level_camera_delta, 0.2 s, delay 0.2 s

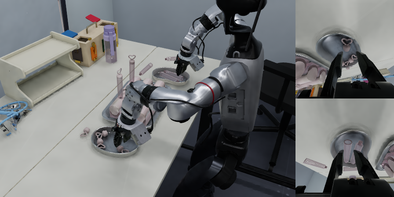R 150 694 1166, -14 98 12, -62 1 -78, 26. L -86 688 709, -26 97 3, -63 -14 -76, 34. Camera 735, 0 58 81, 100 0 0

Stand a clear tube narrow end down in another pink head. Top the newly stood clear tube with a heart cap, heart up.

R495515506501501502499 L501518503501500500501
